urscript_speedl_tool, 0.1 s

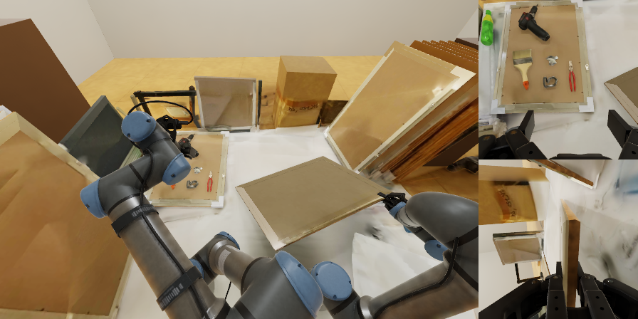R 704 807 491, -49 33 81, 13 94 -30, 17. L -246 531 511, 0 87 49, 100 2 -4, 87. Camera 972, -1 73 68, 100 1 0

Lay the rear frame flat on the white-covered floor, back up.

speedl(in_tool([0.004, 0.054, 0.026, -0.21, -0.02, -0.02]), a=5) # right
rq_move(153) # right
speedl(in_tool([0.000, 0.000, 0.000, 0.00, 0.00, 0.00]), a=5) # left
rq_move(1) # left
